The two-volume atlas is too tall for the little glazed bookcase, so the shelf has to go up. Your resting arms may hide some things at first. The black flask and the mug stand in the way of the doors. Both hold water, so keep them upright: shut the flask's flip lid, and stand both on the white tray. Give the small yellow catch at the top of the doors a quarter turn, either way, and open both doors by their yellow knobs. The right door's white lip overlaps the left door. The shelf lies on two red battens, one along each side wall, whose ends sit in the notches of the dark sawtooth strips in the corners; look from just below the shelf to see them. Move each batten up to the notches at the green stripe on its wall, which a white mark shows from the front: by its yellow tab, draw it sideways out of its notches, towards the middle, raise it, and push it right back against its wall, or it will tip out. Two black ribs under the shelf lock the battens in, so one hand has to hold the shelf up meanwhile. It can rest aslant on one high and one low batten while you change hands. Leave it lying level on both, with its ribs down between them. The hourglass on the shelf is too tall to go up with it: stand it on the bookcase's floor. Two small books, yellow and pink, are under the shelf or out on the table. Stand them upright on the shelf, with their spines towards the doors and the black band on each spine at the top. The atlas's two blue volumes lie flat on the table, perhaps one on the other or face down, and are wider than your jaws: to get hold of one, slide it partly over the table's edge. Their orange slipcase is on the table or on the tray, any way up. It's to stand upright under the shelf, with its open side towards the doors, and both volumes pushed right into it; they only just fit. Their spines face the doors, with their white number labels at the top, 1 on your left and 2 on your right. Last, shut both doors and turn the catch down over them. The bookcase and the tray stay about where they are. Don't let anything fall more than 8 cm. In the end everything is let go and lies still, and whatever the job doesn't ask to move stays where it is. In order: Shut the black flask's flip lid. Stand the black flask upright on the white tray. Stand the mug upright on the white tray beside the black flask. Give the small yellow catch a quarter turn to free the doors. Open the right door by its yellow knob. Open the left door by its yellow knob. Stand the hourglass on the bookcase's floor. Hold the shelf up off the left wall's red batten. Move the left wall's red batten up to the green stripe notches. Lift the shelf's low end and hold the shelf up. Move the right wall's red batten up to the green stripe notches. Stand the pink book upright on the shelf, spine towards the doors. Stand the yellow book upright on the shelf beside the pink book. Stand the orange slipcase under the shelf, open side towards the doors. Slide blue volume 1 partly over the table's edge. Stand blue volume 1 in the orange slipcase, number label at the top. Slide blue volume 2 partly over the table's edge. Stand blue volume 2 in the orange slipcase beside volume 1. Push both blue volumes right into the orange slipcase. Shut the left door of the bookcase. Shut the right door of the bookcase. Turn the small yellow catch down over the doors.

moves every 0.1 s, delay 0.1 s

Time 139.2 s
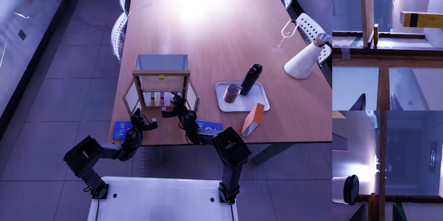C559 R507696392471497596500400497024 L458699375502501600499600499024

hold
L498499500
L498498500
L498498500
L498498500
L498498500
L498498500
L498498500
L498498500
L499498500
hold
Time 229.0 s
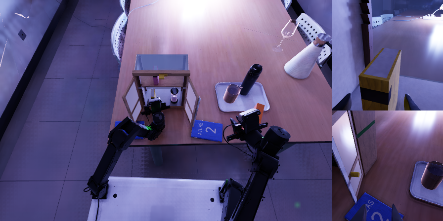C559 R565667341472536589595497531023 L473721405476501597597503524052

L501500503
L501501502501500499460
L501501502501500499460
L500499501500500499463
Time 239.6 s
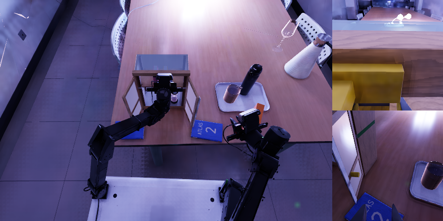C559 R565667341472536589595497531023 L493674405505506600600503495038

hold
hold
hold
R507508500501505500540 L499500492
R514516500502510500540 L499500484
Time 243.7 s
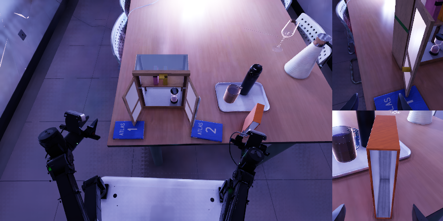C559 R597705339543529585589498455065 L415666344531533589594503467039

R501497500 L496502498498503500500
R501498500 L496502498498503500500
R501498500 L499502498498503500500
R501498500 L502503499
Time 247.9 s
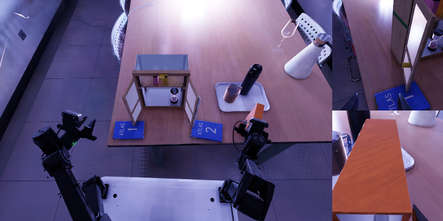C559 R606709356544528585589498455065 L413667344534535587593502463039

R499501500500500500460
R499501500500500500460
R499501499500500500465
R499501499500500500465
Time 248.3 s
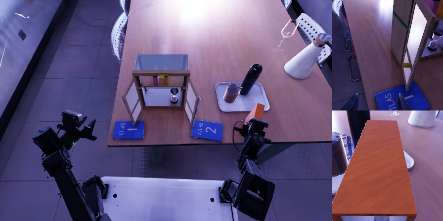C559 R606709356544527585589498455036 L413667344534535587593502463039

R499501499500500500465
hold
hold
hold
hold
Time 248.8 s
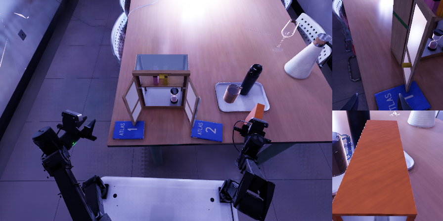C559 R606709356544527585589498454036 L413667344534535587593502463039

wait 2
R500493500
R500485500
R491478492499497500490
R481477483499495499490
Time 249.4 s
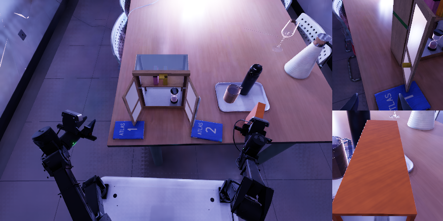C559 R605705355544526586589498454036 L413667344534535587593502463039

R472488480497493500490
R468499481496492500490
R467505480495493500490
R480505487496496500490
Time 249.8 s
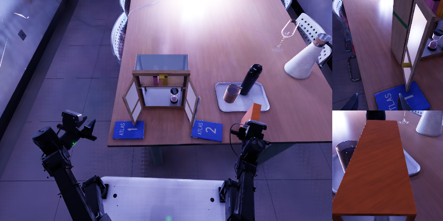C559 R596698349539525589592498461036 L413667344534535587593502463039

R482503488496497501490
R474501485496496501490
R467499483496495501490
R482501489497498501490
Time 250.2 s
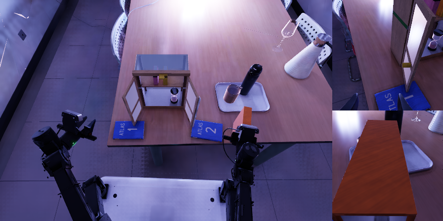C559 R583697343530527591595497470036 L413667344534535587593502463039

R483501489497499501490
R474497488497498502490
R468496486497497502490
R470497485497498503490
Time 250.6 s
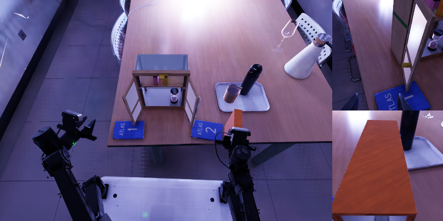C559 R572697339524530592597498476036 L413667344534535587593502463039

R470497486497499503490
R470495487498500503490
R471495490499501503490
R472495491499501503490
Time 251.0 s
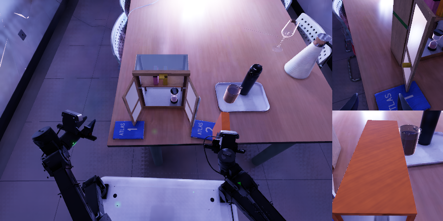C559 R557695335516534593599501483036 L413667344534535587593502463039

R471495492500501504490
R470494494500501504490
R469494497501501504490
R468494498501501504490
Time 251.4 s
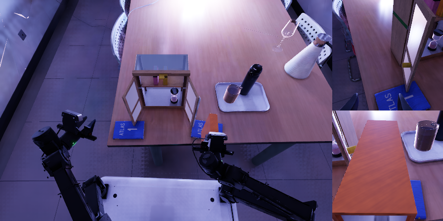C559 R545694332512536593599505486036 L413667344534535587593502463039

R483496499501502503490
R482496502502502503490
R475495504503502503490
R466494505503500504490
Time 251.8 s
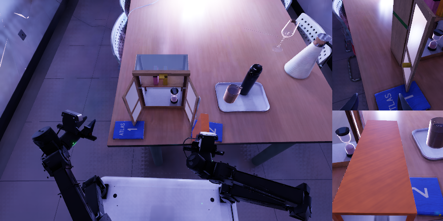C559 R534693332509537593599509487036 L413667344534535587593502463039

R480494504503501503490
R481495508504502503490
R475496512504502502490
R467496515504501503490
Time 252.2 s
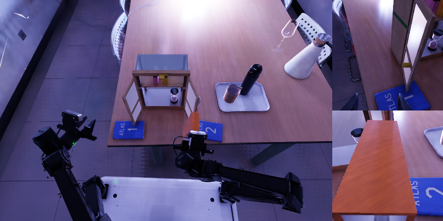C559 R522693335506535593598514488036 L413667344534535587593502463039

R469497519505501502490
R471499522506501500490
R471499523505501500490
R472500525505501499490
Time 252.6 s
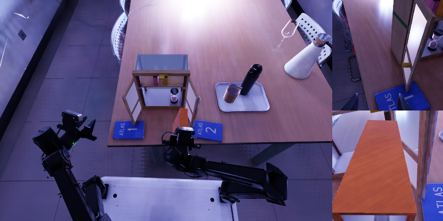C559 R509695342505531595598517489036 L413667344534535587593502463039

R474502527505500497490
R474503528504499496490
R474503529504499495490
R475504529504498494490
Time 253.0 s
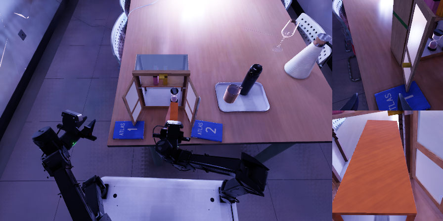C559 R499697353506526596598514490036 L413667344534535587593502463039

R478504527503498494490
R485501518502499496490
R488501515502499496490
R489502515502499495490
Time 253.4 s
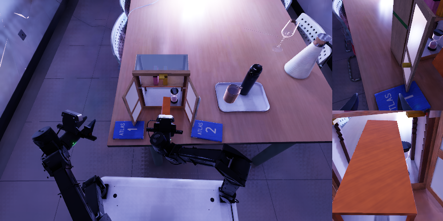C559 R492699361506523597599509492036 L413667344534535587593502463039

R489503514501499495490
R492501512501499496490
R493501510501499496490
R494501509501499497490
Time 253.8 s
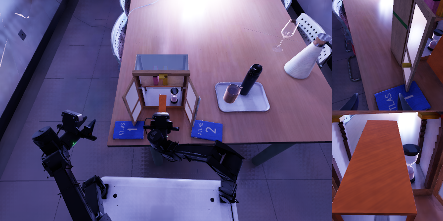C559 R488701366506521598600503493036 L413667344534535587593502463039

R495500508
R495500507500499498490
R495500507500499497490
R495501507500500497490
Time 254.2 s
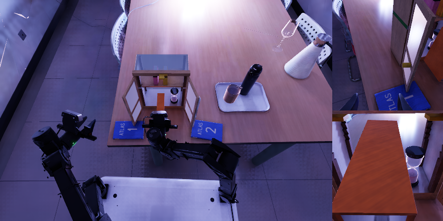C559 R487701368505520598600501494036 L413667344534535587593502463039

R497500505
R500499503
R501499502
hold
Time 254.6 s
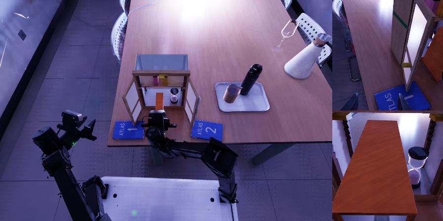C559 R485702370506520598600499494036 L413667344534535587593502463039

hold
hold
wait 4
R500501503
R500501506
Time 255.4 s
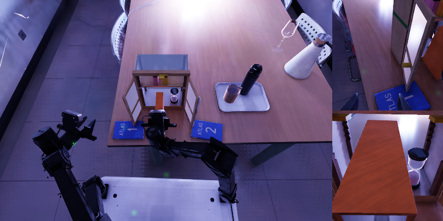C559 R485702370506520598600499494036 L413667344534535587593502463039

R500501507
R499501507500500499490
R499500507
R499500505
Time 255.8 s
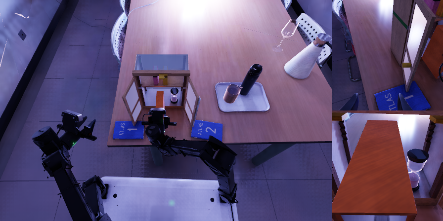C559 R486702373507520598600498493036 L413667344534535587593502463039

R499499506
R499499507
R498499508
R498499506
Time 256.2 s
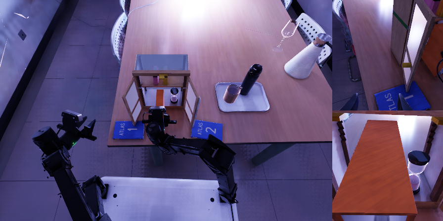C559 R486702375507521598600497493036 L413667344534535587593502463039

R499499505499499501490
R499500506
R499501507497499501490
R499501505
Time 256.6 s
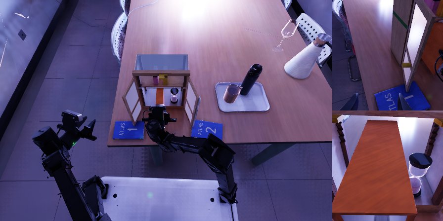C559 R486702378507522597600497494036 L413667344534535587593502463039

R499500504
R499499505498500500490
R499498507497499501490
R499499505497499501490
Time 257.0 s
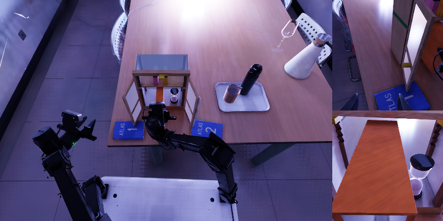C559 R486702380507524597600497494036 L413667344534535587593502463039

R500500505
R499499506
R499499507
R499500506
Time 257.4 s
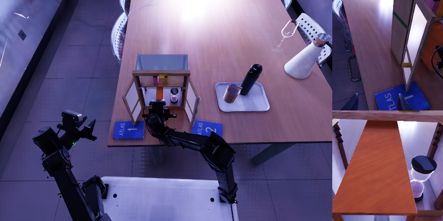C559 R486702382507526596600497494036 L413667344534535587593502463039

R499500506
R499499506
R499499507
R499500505
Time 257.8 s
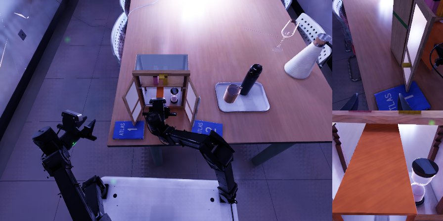C559 R486702385507526596600498494036 L413667344534535587593502463039

R499500506
R499500507
R498499507
R499499505
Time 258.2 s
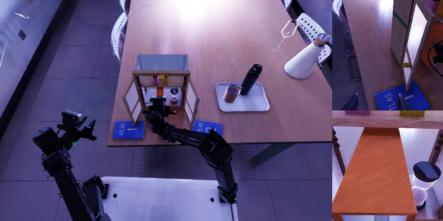C559 R486702387507526596600497494036 L413667344534535587593502463039

R499499505
R499500507
R499500508
R499500505
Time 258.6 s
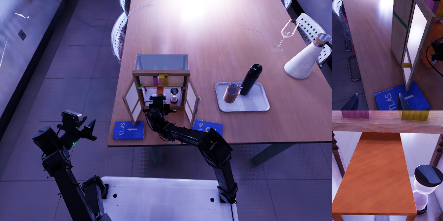C559 R486702390507526596600498494036 L413667344534535587593502463039

R499499505
R499499506
R498499507
R499500506
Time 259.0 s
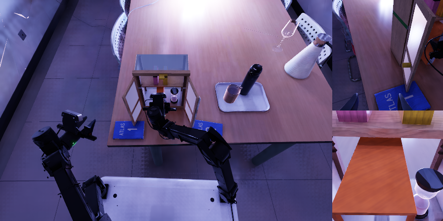C559 R486702392507526596600498494036 L413667344534535587593502463039

R499499506
R499499506
R498499507
R499500506
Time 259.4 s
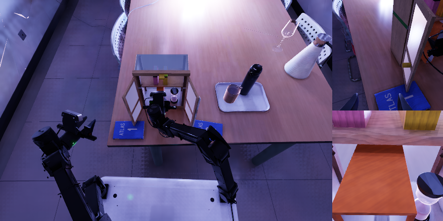C559 R486702395507527596600498494036 L413667344534535587593502463039

R499500506
R499499506
R499499507
R499499505
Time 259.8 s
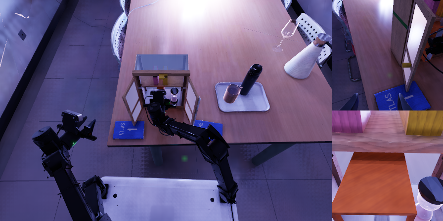C559 R487702397507527596600497494036 L413667344534535587593502463039

R499499506
R499499507
R498499507
R499499505
